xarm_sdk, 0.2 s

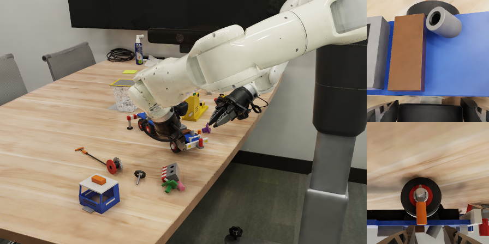R 356 -30 72, 49 71 -50, -82 57 0, 17. L 441 87 29, -9 -50 -86, -82 53 -22, 46. Camera 47 1043 529, 33 -86 -38, -93 -36 -1
right.set_servo_cartesian([355.7, -29.5, 72.3, 179.6, 60.1, -125.1])
right.set_gripper_position(162)
left.set_servo_cartesian([441.3, 86.6, 29.3, -165.6, -27.6, -129.6])
left.set_gripper_position(437)

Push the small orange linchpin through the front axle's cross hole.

right.set_servo_cartesian([355.1, -29.2, 71.3, 179.7, 60.0, -125.0])
right.set_gripper_position(155)
left.set_servo_cartesian([446.6, 83.3, 29.1, -165.4, -27.5, -129.5])
left.set_gripper_position(319)
